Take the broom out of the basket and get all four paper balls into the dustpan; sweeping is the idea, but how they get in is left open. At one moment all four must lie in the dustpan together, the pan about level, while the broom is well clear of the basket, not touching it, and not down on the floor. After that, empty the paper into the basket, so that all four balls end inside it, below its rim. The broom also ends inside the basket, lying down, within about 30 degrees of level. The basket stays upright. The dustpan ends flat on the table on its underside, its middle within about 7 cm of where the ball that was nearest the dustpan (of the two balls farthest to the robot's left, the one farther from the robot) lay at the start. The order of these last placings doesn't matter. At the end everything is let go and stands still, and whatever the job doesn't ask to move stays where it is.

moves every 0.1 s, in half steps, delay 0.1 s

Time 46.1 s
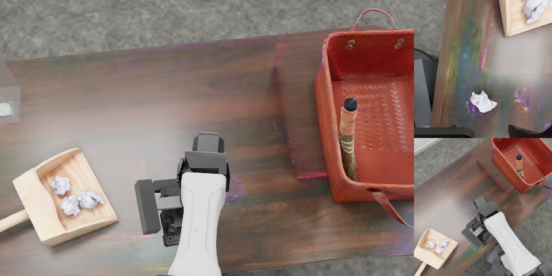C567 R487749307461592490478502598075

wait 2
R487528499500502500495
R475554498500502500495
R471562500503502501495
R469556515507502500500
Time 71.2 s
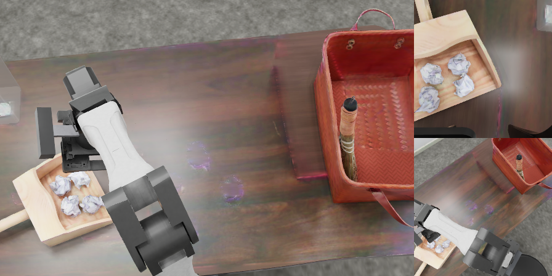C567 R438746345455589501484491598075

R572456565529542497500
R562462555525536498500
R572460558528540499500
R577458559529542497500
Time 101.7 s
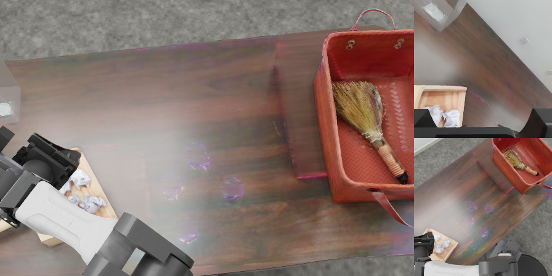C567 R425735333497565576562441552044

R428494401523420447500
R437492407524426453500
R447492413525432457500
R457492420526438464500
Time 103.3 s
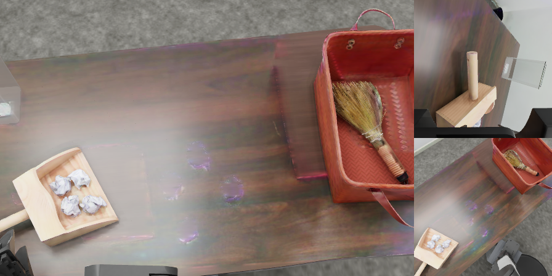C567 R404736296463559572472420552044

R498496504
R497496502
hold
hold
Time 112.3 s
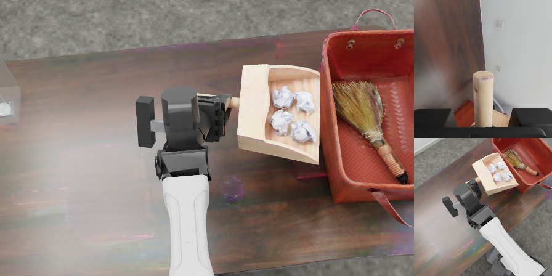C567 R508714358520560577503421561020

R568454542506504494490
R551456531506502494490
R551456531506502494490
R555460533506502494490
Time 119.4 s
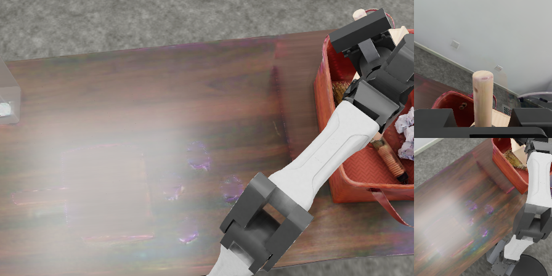C567 R575701380504537593582445518020

R453516512470500448490
R464524504467502445490
R473526496465502446490
R481526493464502445490
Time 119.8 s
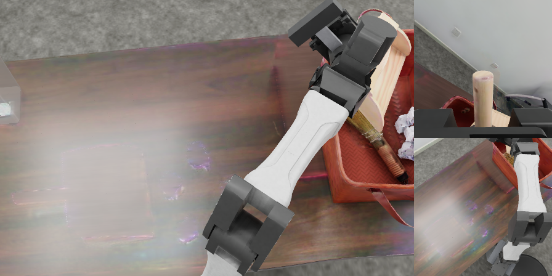C567 R565700384511545588565429528020

R483524489463502443490
R487526484463502443490
R491528479463502443490
R484528475464502449490
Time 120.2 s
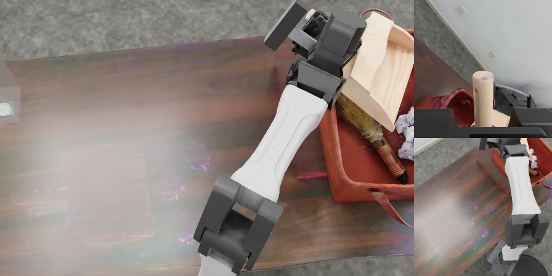C567 R562703383522553582547421538020

R474526472467502453490
R451514470474502460490
R431504468481502467490
R440494477490502473490
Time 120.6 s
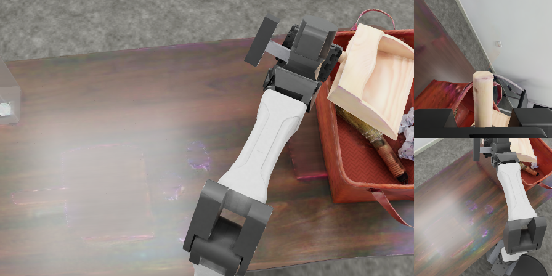C567 R555708378530560574535421550020

R439488480496502479490
R437488481498504482490
R428494478497506485490
R444496484498506489490
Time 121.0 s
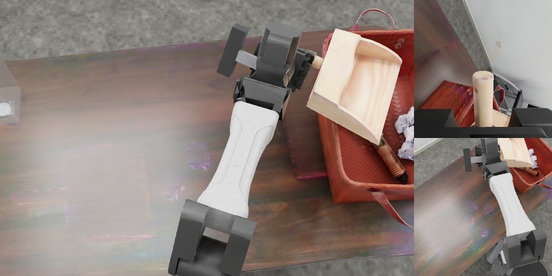C567 R545706375532560573530420552020

R441498483499506491490
R440502477497510492490
R428508471497510492490
R442506478496510493490
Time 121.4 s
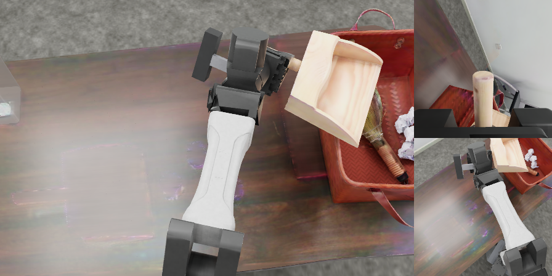C567 R534704373533558574528419551020

R439510476496508493490
R440512470494510494490
R429516461491512494490
R445516467491510494490
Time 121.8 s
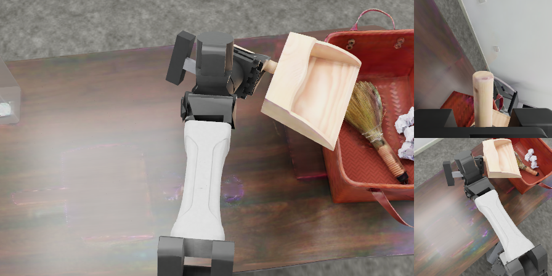C567 R521703371534556576528417549020

R441522465489510495490
R442530459488512493490
R432534454486512493490
R449532462486510493490
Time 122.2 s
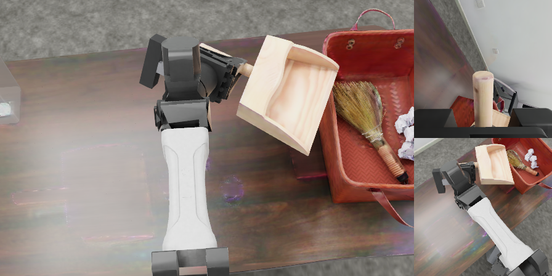C567 R509703368534555576529417547020

R451540462487510492490
R452548460487512492490
R447556456488512489490
R437564458488510489490
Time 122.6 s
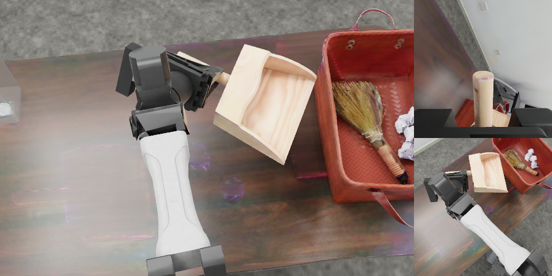C567 R500705366534556576530417548020

R441572462488510489490
R450578464490512488490
R472564473490512488490
R470572476491512487490
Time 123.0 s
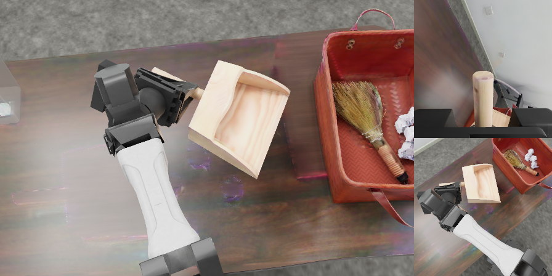C567 R489712361533557575531418549020

R464580481491510487490
R452592479490510485490
R459582481490506485490
R461578480493508486490
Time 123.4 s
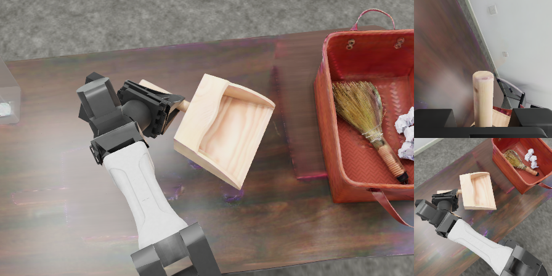C567 R480722359533559574531419550020

R464576478496510486490
R456584476495510484490
R464576478492508484490
R465578475493508483490
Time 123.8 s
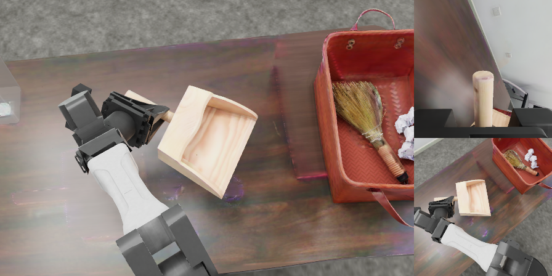C567 R472730357534559573533420550020

R469578475496508483490
R462584472496508483490
R461592470493506483490
R470586472493506483490
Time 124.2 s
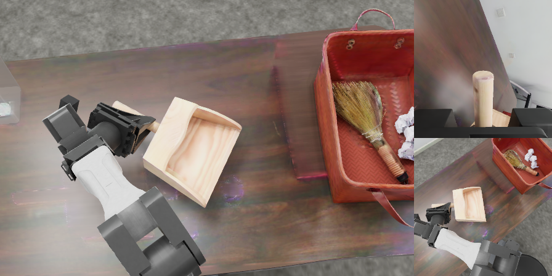C567 R464739355534559573534420549020

R482574476495506482490
R491560479497506481490
R497552481498504479490
R500548481497504481490
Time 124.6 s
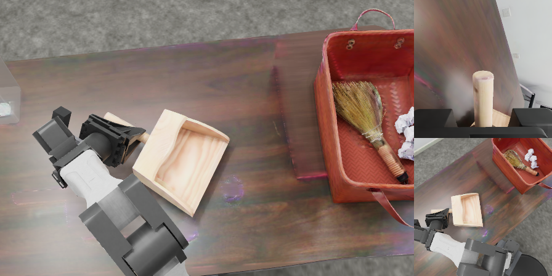C567 R460746354535560572535420549020

R502544482497502481490
R507544481496502479490
R508542480495502477490
R510540479495502477490
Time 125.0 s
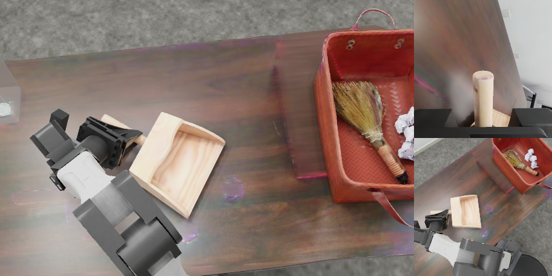C567 R458749354534559573537420548020

R512542478492502477490
R512542478492502477490
R512538478494500476490
R512534478494500476490
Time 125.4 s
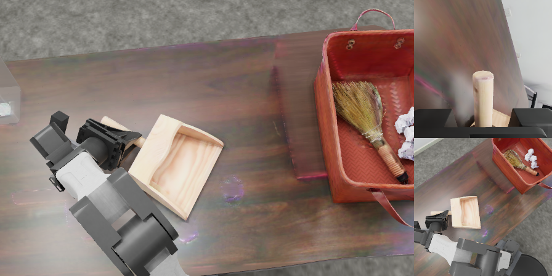C567 R458752354535559572537420548020

R513528480495500477490
R515528478493500478490
R517528479492500477490
R517528479492500477490
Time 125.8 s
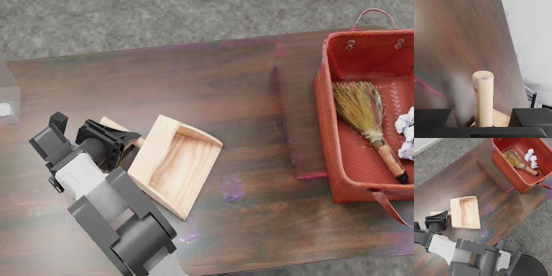C567 R457752354535559573537420547020

R516526480493500478490
R513514484495500484490
R509504492496500491490
R507498496
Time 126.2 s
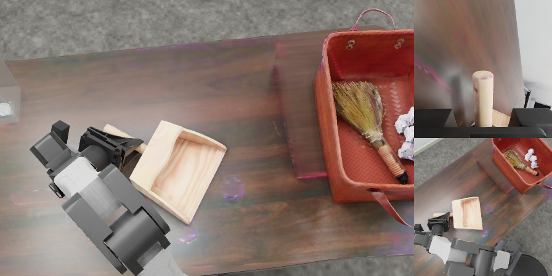C567 R459756352539557572530418549020

R505498497
R503500498
hold
hold
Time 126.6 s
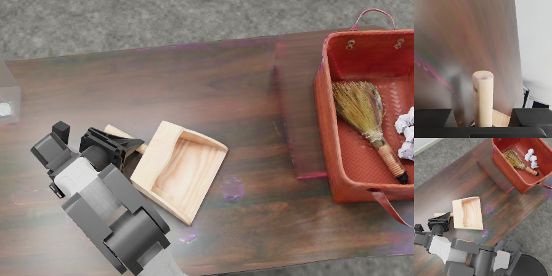C567 R459755351540557571529418549020

hold
hold
hold
hold
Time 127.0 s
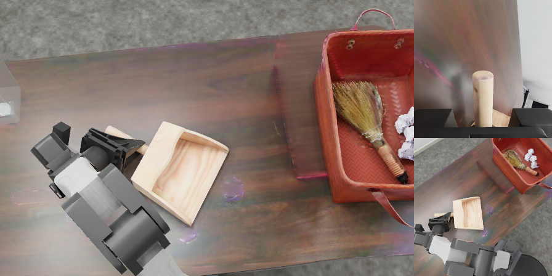C567 R460756351541557571528418550020

hold
R498498501501500502524
R498498501501500502524
R498498501501500502522
R495502503
R494504502
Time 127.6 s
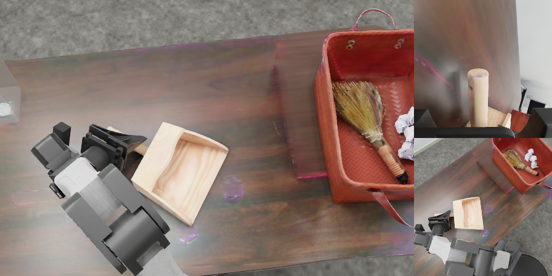C567 R460755351542556571527417549042

R494504502499500506500
R494504502
R494504502
R488496493
R484488487
R473466465499500506532
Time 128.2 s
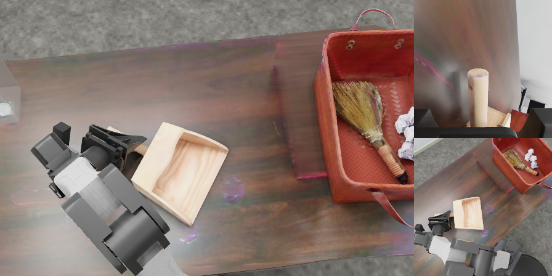C567 R460755351542556571526417550042

R463446448499500506532
R461424437502500506521
R466408434504504507500
R482420447506506506500
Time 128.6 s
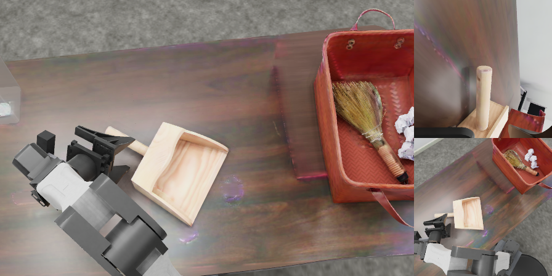C567 R453749344540558571525419553075

R497436459504508502500
R511460473504508499500
R515472486504506499500
R512476492506506501500
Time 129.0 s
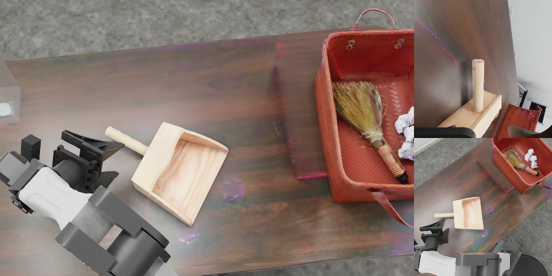C567 R450742339540559570526419553075

R506476498508504504500
R504476499508504504500
R501476502509504506500
R501478502508502504500
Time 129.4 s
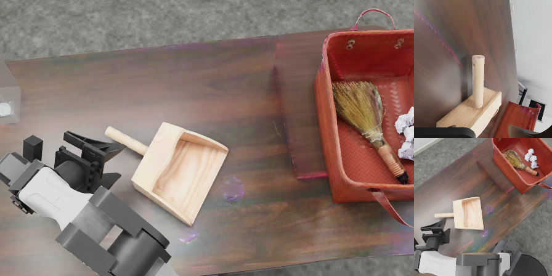C567 R451742338541559569527419553075

R499484503507502503500
R498492501
hold
hold
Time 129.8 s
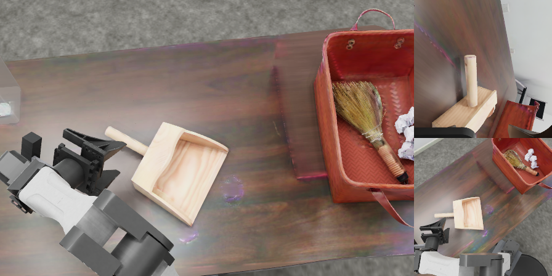C567 R451739338541557571529418549075

hold
hold
hold
hold
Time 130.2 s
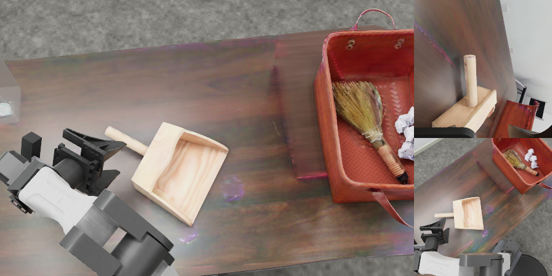C567 R451739338541557571529418549075

hold
hold
hold
hold
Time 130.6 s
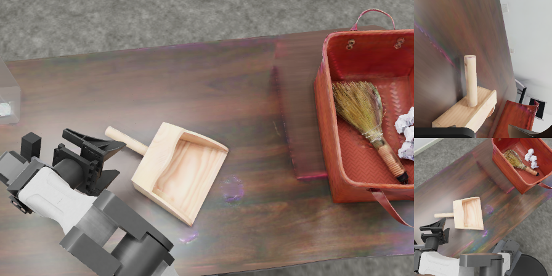C567 R451739338541557571529418549075

hold
hold
hold
hold
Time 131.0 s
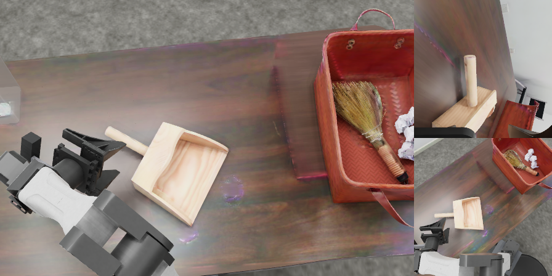C567 R451739338541557571529418549075

done
